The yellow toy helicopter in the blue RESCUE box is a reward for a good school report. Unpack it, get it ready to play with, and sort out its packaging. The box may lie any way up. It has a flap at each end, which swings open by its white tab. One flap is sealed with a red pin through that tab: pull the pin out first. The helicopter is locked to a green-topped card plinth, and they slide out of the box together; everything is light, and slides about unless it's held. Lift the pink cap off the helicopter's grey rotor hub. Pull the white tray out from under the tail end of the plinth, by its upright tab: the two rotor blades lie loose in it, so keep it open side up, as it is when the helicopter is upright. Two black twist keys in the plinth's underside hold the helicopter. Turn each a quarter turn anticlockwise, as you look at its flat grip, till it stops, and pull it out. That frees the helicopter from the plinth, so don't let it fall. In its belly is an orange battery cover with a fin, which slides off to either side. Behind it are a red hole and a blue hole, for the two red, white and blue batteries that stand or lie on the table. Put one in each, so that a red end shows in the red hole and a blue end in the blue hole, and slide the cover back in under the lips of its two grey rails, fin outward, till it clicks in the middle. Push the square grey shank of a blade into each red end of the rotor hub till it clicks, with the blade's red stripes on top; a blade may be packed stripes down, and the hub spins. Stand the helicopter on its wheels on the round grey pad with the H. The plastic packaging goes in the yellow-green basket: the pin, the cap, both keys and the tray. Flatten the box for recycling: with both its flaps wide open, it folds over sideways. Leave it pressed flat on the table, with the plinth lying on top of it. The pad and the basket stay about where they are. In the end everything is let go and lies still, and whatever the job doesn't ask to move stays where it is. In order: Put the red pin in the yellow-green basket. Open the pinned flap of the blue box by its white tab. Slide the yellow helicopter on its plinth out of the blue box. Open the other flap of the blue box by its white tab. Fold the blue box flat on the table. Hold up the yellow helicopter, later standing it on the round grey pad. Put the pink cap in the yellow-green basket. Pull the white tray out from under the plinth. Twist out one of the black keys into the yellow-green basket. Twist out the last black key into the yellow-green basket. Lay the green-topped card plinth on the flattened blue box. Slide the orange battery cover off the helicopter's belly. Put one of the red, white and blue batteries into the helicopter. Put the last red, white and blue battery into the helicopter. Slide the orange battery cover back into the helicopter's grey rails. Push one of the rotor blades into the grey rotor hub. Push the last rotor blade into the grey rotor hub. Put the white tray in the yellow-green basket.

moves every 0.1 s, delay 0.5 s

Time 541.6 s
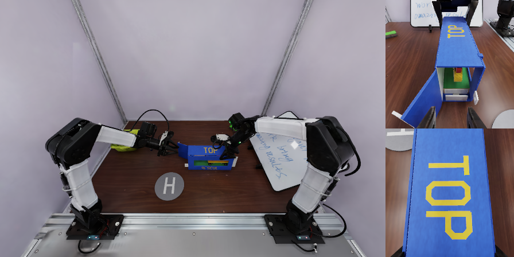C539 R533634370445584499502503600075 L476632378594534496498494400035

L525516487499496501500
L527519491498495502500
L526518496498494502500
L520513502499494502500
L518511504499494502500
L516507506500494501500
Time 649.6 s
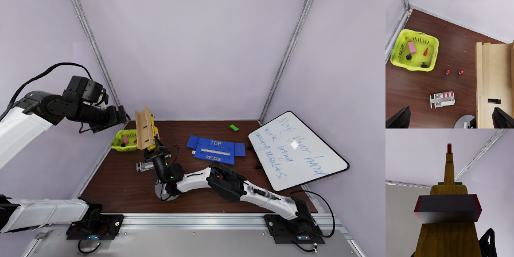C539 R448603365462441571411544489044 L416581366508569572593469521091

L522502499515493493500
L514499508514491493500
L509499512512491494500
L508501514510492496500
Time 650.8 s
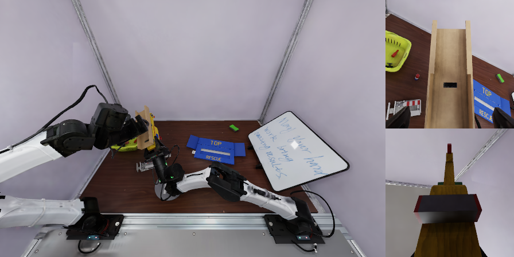C539 R448603365462441571411544489044 L437585362513547587585449514091

L503506507501500504500
L502505505501500504500
L501505505501500504500
L500506504500500504500
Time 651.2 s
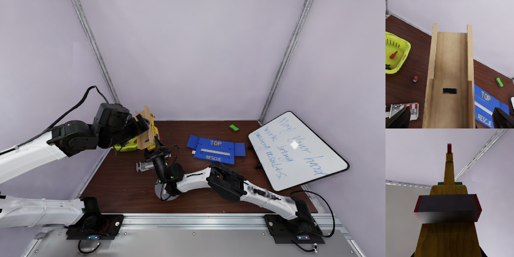C539 R448603365462441571411544489044 L436586365512546588584448516091

L500506505500500504500
L500506504500500504500
L500504503
hold
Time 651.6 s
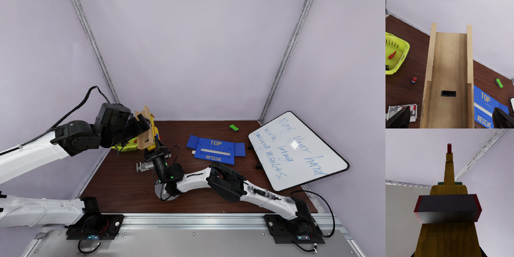C539 R448603365462441571411544489044 L437586366512545588583447516091

hold
L498499500
hold
hold
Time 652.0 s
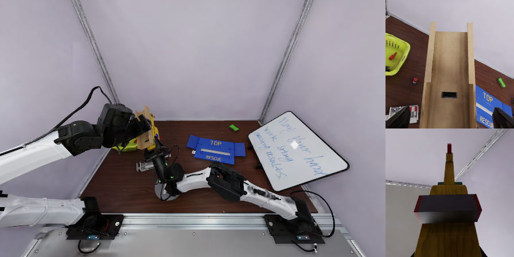C539 R448603365462441571411544489044 L437588366511546588585450516091

hold
hold
hold
hold
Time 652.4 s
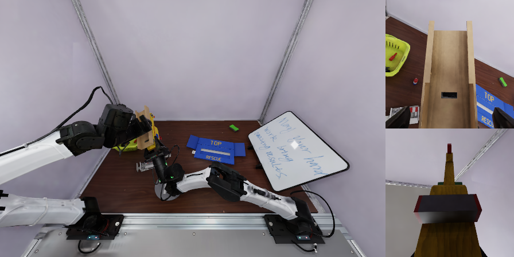C539 R448603365462441571411544489044 L438588367511546588586451515091

hold
L499502506
L500505513500500501500
L501509518500500503500
L505511521499502503500
L509510515499504503500
L510506508499505501500
L510502502500505500500
L510501500499505499500
L509502500499504499460
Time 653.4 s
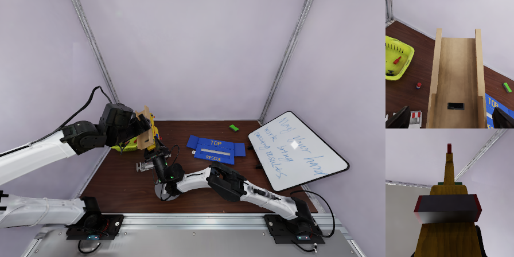C539 R448603365462441571411544489044 L435589370506545589586452518091

L508502500499504499460
L507502500499504499460
R502498501 L504504499498502501460
R502498501 L503503499498502500460
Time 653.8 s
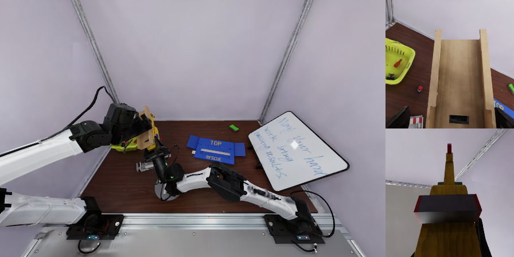C539 R448603365462441571411544489044 L435591373505545589587454519091

R502498500 L502503500499501500460
R502498500 L502502499
R502498500 L502503499
R501498500 L499498497
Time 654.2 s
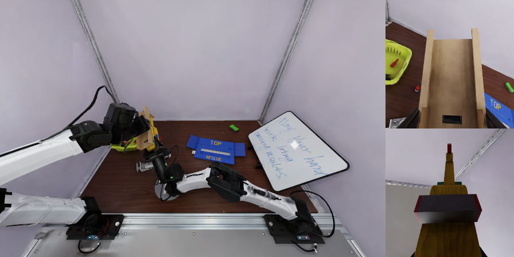C539 R448604365461441571411545489044 L436590374508545589587453516064

R501498500 L497494495
R501498500 L494487492
R501498500 L491480489
L487472485
R500500502 L484467483
R498501503 L485472486
R498502503 L488478490
R498501503 L491487494
